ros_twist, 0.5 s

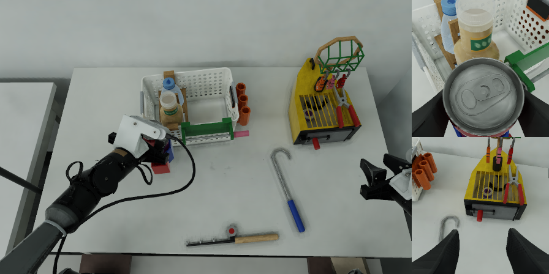R 235 -305 267, 80 17 -58, 20 -98 0, 41. L 340 164 181, 74 -31 -59, -39 -92 0, 56. Camera 3 14 854, 44 3 -90, 2 -100 -3

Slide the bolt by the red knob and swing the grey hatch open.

right_twist: {linear: {x: 0.063, y: 0.018, z: -0.077}, angular: {x: -0.07, y: 0.36, z: -0.03}}
right_gripper: {position: 0.042}
left_twist: {linear: {x: -0.030, y: 0.012, z: 0.023}, angular: {x: -0.02, y: -0.02, z: -0.01}}
left_gripper: {position: 0.076}
